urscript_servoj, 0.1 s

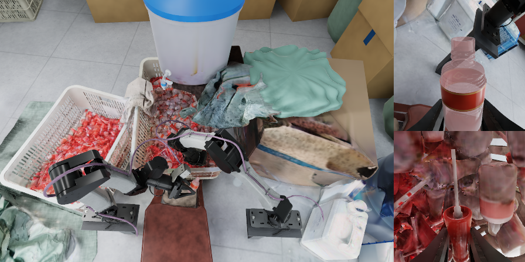R joints 53 153 111 -71 15 74, 265 -39 278, -2 -44 -90, -31 -85 43, 17. L joints -57 87 13 43 36 -21, 89 9 430, -11 -90 -42, -79 -17 59, 29. Camera -164 -1 1324, 50 0 -86, 3 -100 2
servoj([0.9324, 2.6623, 1.9357, -1.2327, 0.2570, 1.2983]) # right
rq_move(207) # right
servoj([-0.9899, 1.5241, 0.2307, 0.7538, 0.6321, -0.3689]) # left
rq_move(172) # left

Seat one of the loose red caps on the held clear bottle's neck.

servoj([0.9341, 2.6713, 1.9603, -1.2539, 0.2610, 1.3037]) # right
rq_move(255) # right
rq_move(255) # left
